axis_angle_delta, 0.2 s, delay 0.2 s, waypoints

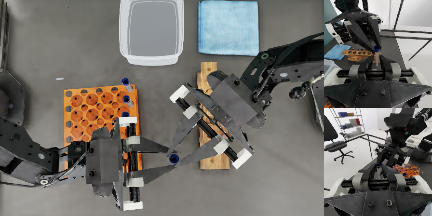R -127 -18 220, -65 71 -26, 74 67 0, 14. L -131 -6 179, 7 -95 -31, -100 -8 2, 18. Camera -137 -5 688, 19 2 -98, 0 -100 -3

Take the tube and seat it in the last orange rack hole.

right position: -0.2 0.0 0.0; rotation: 0.02 -0.51 0.86 0.2; gripper: 2.8
left position: 0.1 -0.3 1.0; rotation: -0.82 0.44 -0.36 1.3; gripper: 0.0
